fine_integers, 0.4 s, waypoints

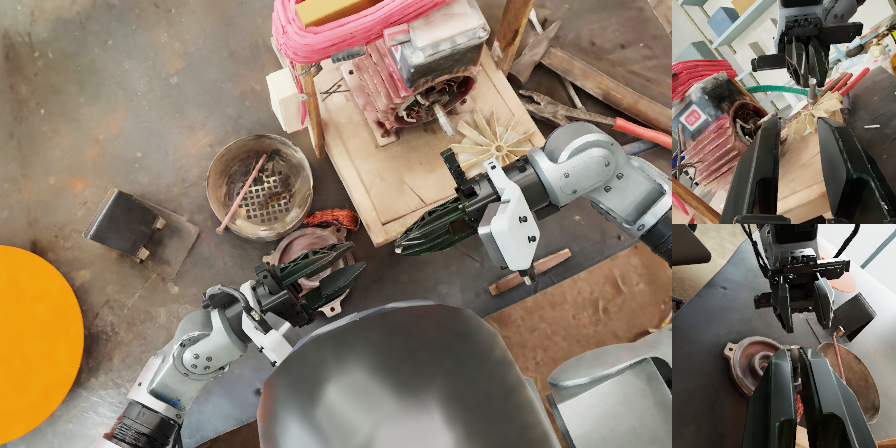R 168 -69 145, -12 95 -29, 84 25 48, 4. L 172 -13 133, 17 -97 19, -77 -25 -59, 21. Camera 114 22 670, 18 -6 -98, -31 -95 0
16827,-6877,14483,-9333,-18828,-13057,417,17192,-1257,13308,8903,-14568,19211,2052

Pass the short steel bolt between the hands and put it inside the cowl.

16817,-5905,15122,-8595,-18939,-13487,0,17066,-1194,13245,8969,-14472,19194,2004
